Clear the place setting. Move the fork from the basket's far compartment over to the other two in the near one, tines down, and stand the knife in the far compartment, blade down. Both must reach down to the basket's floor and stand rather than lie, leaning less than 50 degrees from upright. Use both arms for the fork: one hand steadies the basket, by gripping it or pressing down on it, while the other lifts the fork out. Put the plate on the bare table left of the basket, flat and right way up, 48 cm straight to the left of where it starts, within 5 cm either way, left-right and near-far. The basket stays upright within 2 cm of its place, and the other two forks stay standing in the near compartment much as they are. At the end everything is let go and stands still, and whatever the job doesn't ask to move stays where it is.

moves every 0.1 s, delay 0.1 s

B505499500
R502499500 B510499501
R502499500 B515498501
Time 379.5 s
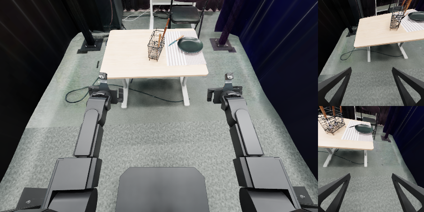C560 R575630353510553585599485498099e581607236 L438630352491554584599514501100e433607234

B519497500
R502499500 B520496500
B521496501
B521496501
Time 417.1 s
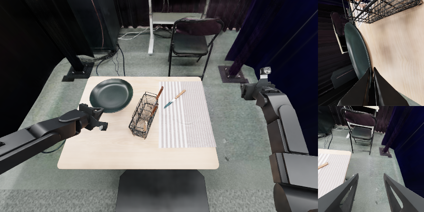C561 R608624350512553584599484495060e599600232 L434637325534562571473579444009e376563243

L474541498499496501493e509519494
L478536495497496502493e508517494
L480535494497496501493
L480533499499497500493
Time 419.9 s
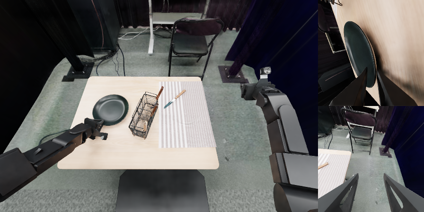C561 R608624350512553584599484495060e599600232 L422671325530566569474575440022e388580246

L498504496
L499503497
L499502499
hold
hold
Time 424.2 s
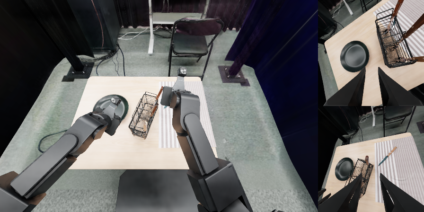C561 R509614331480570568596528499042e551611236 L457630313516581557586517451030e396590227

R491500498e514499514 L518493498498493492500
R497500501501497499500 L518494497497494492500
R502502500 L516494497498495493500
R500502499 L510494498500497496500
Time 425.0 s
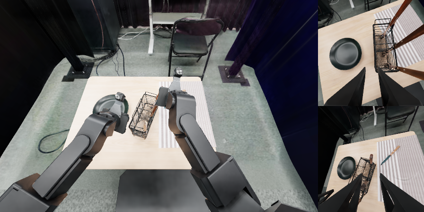C561 R507614330479570568596529500042e556611241 L465629312518582554594502466030e406598226

L508496498499498497500
Re509498509 L504496498
Re509498509 L502495499
L502495499
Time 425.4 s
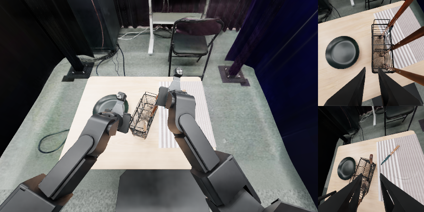C561 R505613330478570568596530500042e557610242 L466629312519582553594500467030e408599226

R504502500 L502495499
R503502500 L502497499
R502502500
hold
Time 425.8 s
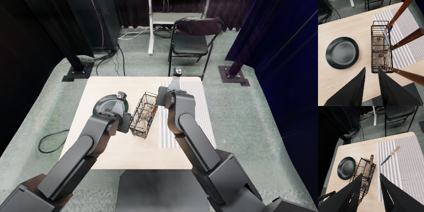C561 R506614330479570568596529500042e558610243 L466628311519582554594500467030e408599226

hold
hold
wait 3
R499502502 L501504503
R499504505 L502508506
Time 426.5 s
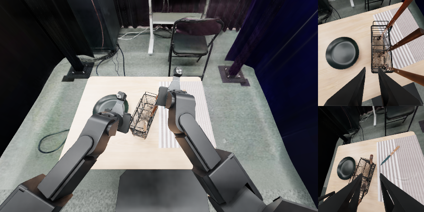C561 R506614331479570568596529500042e558610244 L467628312519582554594500467030e408599226

R497509511499500501500 L505519512
R497512516498500502500 L506530517499499501500
R498514518e503495518 L505532518
R499514519498501501500e504495519 L505530514
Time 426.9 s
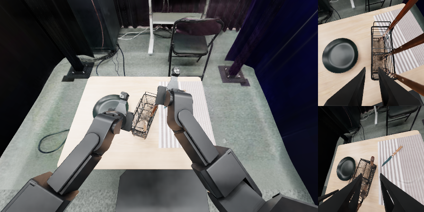C561 R504618336476571566595532499042e559609247 L469635317519580556595499468030e411601228

R498512514 L502527510
R499512508 L503524508
R498510505499501500495 L503522506498500500495
R497506506500501500495 L503520505498500500495
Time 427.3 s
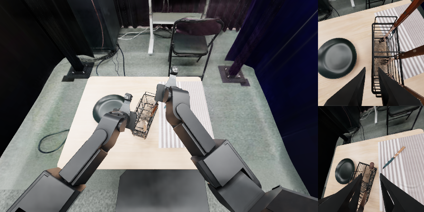C561 R504623340477572566595531500040e559608251 L469642320519581556595500469028e414602230

R498504506e504497509 L502516503498500500494
R497503505e504496510 L502510502499501500490
R496502506 L502506501499501500491
R499506504 L502505501
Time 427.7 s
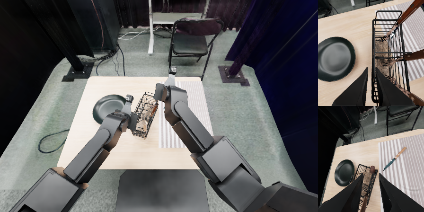C561 R503624342477571566595531499037e560607254 L469645321518581556595500469014e415603231

R499507503499500500495 L502505501499500500495
R498505504499500501495 L502504501499501500495
R497504506e502497508 L502504501
R498502504e502497507 L500503501
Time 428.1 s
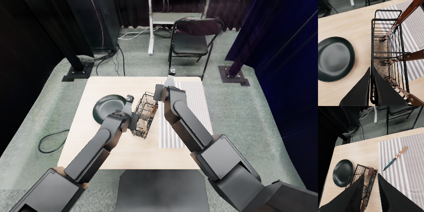C561 R502627344476572565595533499032e560607255 L470646321519581555595500468007e415603231

R500499502 L500502500
hold
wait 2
L499501500499500501495
L499501499499500501495
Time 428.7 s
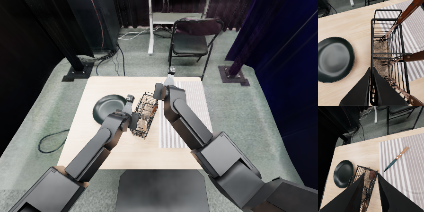C561 R502626344476572565595532499032e560606256 L470646321519581555595500468005e415603232

hold
hold
hold
L499501500500500500505
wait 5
R500501501500500500493
R500502502500500500493
R500502503500500500488
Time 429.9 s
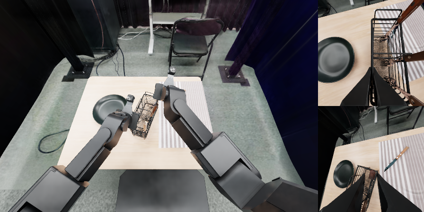C561 R502626344476572566595532499022e560606256 L470646321519581555595500468005e415603232

R500503504500500499492
R500503503500500499490
R500502503500500500494e503498506
R500500502e503498505
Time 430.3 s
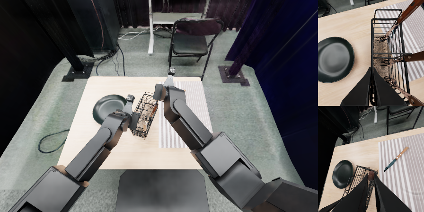C561 R502627345477571566595532499012e561606256 L470646321519581555595500468005e415603232

R499499502
R499499502
R499499502
R499499502500500500488
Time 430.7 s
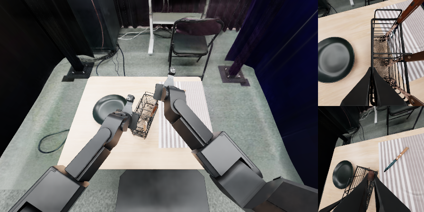C561 R502627345476571566595532499012e561606257 L470646321519581555595500468005e415603232

R499499502500500500488
R499499501500500500490
R499499501500500500490
R499499501500500500490
R497495496
R495490490
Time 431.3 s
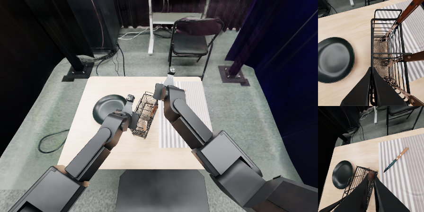C561 R503627345477572565595531498011e561606257 L470646321519581555595500468005e415603232

R493481487
R492472486
R493461489502499502491
R494453493503499502491
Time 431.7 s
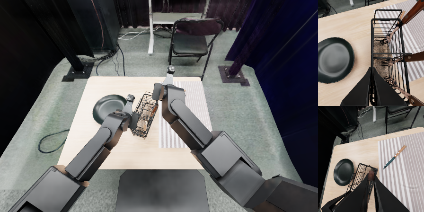C561 R501619339479575563595530497010e561604261 L470646321519581555595500468005e415603232

R495443499504499502491e503488526
R496438501504499502491e503484533
R497438502505499501491
R499442501504500502491
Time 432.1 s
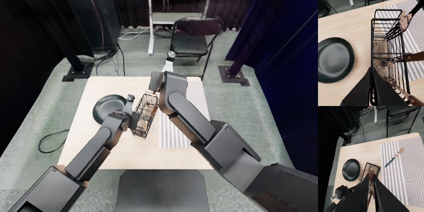C561 R500601339478575563595530497010e561601268 L470646321519581555595500468005e415603232

R498464500504499502491
R498482500504499502491e502494509
R499497496e503499501
R500498497
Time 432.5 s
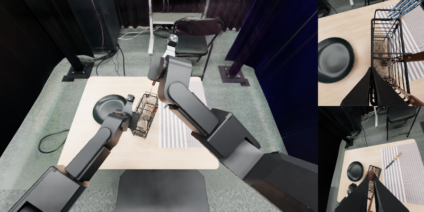C561 R499593339477573565595531499010e561597274 L470646321519581555595500468005e415603232

R501496499
R501496500
R502497500
R502498500
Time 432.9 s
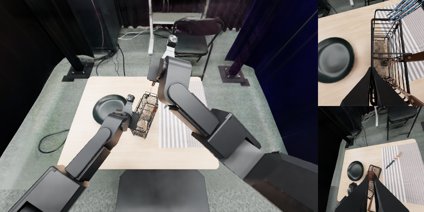C561 R499592339477572565595531499010e561597274 L470646321519581555595500468005e415603232

hold
hold
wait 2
R500500499 L500499500500500500514
R500500498
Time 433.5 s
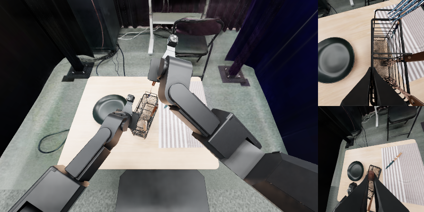C561 R500592339477572565595531499010e562597275 L470646321519581555595500468009e415603232

R500500497 L501499500500500500505
R500500497e506495507 L502498500
R500501497e507494508 L501498500501500500504
R499499498 L501498500501500500507
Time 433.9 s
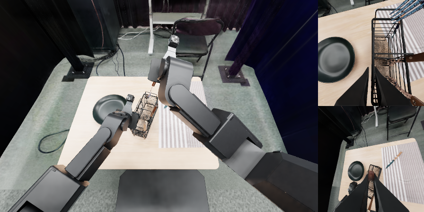C561 R500592338477572565595532498010e563596275 L470646322519581555595500468018e415603232

R497498497 L500484496500500500509
R496499496 L499470493500500500505
R497499496e503494508 L501463495503501499500
R495499494501498498491e505492510 L495459497505501499505
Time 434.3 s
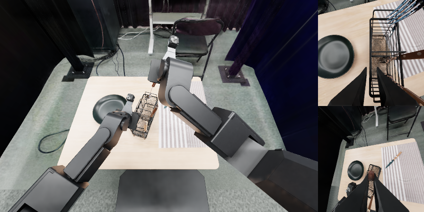C561 R500592337477572565595533497010e564595277 L471640319519583552595498468024e414602232

R494498494502495496491 L490458495504500500505
R494499495501496497491 L492464495503500500500
R492499491502494496491 L483472497506503499500
R489497488504492494491 L470479497507505498500
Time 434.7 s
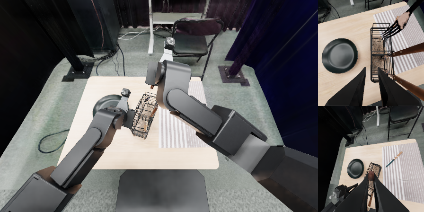C561 R497592334476572565596528504010e565593280 L469629317522581554594497466028e408599230

R490498488503493495491e504491511 L463486496505504501500
R489498490502493495491e503489513 L463490498505504501500
R490497491503492494491 L468492498507506497500
R488499488503492495491 L456496497506505500500
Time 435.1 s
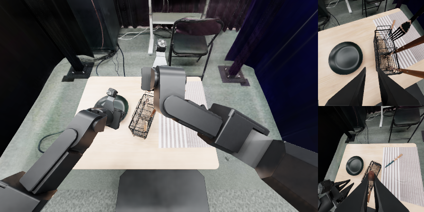C561 R493591330475572565597520515010e566591282 L457626316530576558590497458028e397591225

R492500491502495497491 L464500497503503502500
R492499492502495496491 L466501500503503501500
R490498490502494495491e498491511 L467500498504505498500e479476488
R487498488503492495491e497490512 L451503497504504502500e475469487
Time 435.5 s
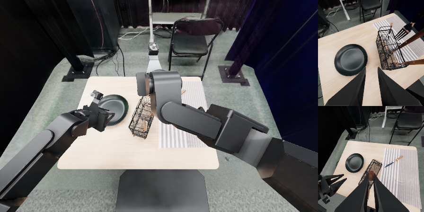C561 R490591326474572564596514523010e565589284 L446626315537571560586497450028e387582221

R491497493503494496491 L463503499502501502500
R490500489502493495491 L467502499503504500500
R486499485504491493491 L469498500507509495500
R482500481504489492491 L457505500507508498500
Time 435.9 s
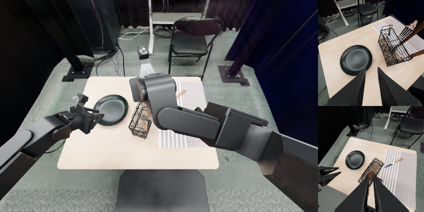C561 R486591322473572564594505533010e564585288 L436625314547564561580497441028e381573219

R487498488502493495491e495481516 L467504502503503501500
R486495487502493495491e490449542 L475502501503504499500
R490491494503494496491 L488494501504505498500
R490491494506491493491 L476500503502503501500
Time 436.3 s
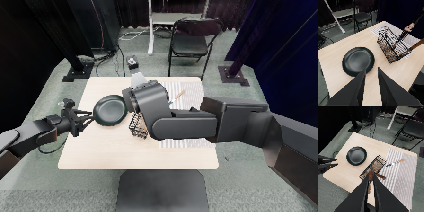C560 R480591317472572564590497543010e559573298 L425627312554558561576497435028e376566218

R488501485501492495491e481466524 L482496504505506498500
R485499486503491494491e476462526 L478498505505505499500
R488491494505493497491 L484501503502503500500
R491498491501496498491 L488501502501502500500
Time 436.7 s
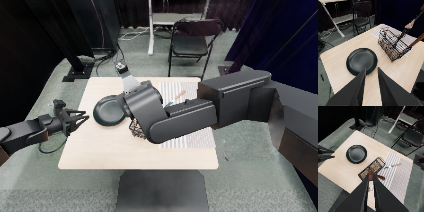C560 R476590314471571564586491550010e555563304 L419627313560553561572498431028e375565220

R493502490501496497491 L492499501503504499500
R490499492502495498491 L489500502503504500500
R490497494502496498491e484483509 L488499502502503500500
R491497494502496498491e483480510 L488499502502503500500
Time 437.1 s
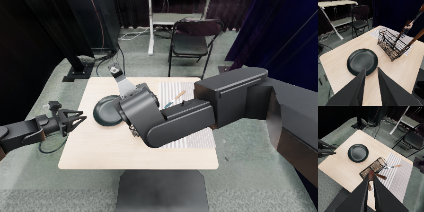C560 R475592311471572563583487554010e552560306 L417627313565547559568498427028e374564222

R490495493503494497491 L489499501502503500500
R493499492501496498491 L491499502
R495500495 L494499501
R496498497 L498499501
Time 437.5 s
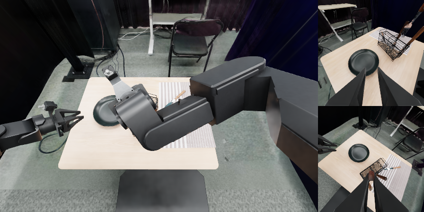C560 R473591309470572563581485556010e549557307 L415628313566546559567498426028e374564223

R496498499 L499498501
R496499498 L499498501
R497499498 L499498501
R498499499 L499498501
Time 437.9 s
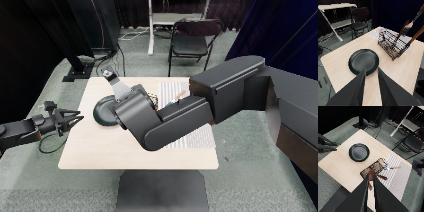C560 R473591309470572562581485557010e549557308 L415628314566547559567499426028e374563223

hold
hold
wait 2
R499504500
R500510500
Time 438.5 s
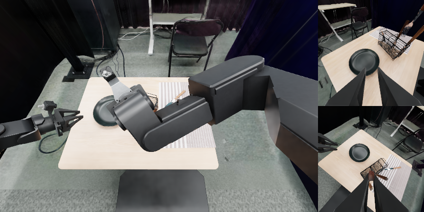C560 R472591309469571563580484557010e548559306 L414627314566547559567499426028e374563223

R501523500
R504537498497501499491
R507544501497503499491
R509544505498504499491
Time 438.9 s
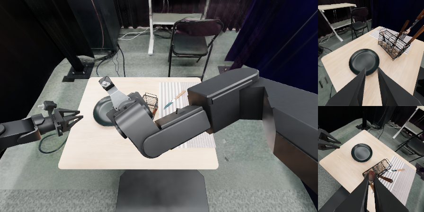C560 R470600307465570562578485560010e550566303 L414627314566547559567499426028e374563223

R508528505498504498491
R508527504498504498491e512524483
R505530506e514528479
R509540502497504499491
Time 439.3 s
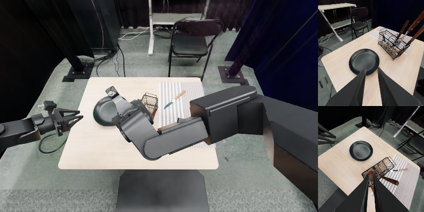C560 R470612307466570562579486560010e554576296 L414627314566547559567499426028e374563223

R510538503497503498491
R505525504500503497491
R503521502501504495491
R497516499503502493491
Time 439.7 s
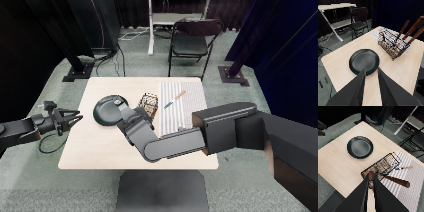C560 R472620309470571564580483557010e554582292 L414627314566547559567499426028e374563223

R492515493502500493491
R493509495501500496491
R497509499501501496491
R498510500502501495491e492505494
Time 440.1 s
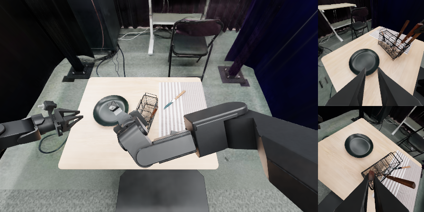C560 R469623306474572565579477557010e549582291 L414627314566547559567499426028e374563223

R496509498502501495491e490506493
R498508497500502497491
R499508498501501498491
R498508498501501497491
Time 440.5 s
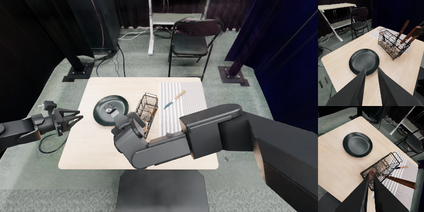C560 R467624306477571567578472556010e545583290 L414627314566547559567499426028e374563223

R497510496501501496491
R495509496501500496491
R499508497
R502506499
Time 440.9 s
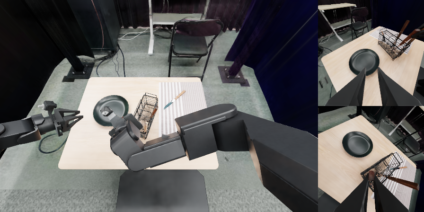C560 R465626305479571568577469556010e542582290 L414627314566547559567499426028e374563223

R503505499
R503504499
R503505499
R502504499
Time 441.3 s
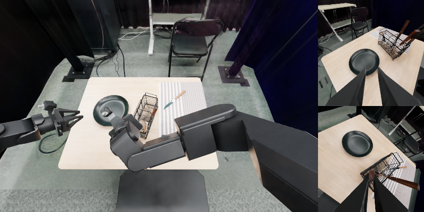C560 R465627305480571568577468556010e542583290 L414627314566547559567499426028e374563223

R502502500
hold
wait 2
R500499500500500500514
R500500500500500500507
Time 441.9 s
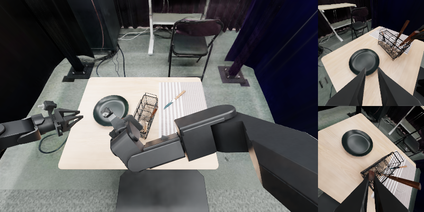C560 R465627305480571568577468556010e542583289 L414627314566547559567499426028e374563223

R500500500500500500505
hold
hold
hold
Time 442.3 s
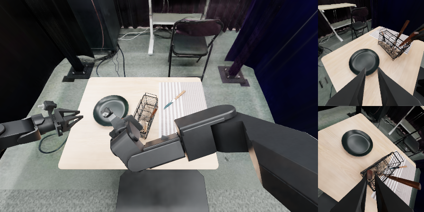C560 R465627305480571568577468556018e542583289 L414627314566547559567499426028e374563223

hold
R501500500500500500508
R501500500500500500508
R500499499500500500505
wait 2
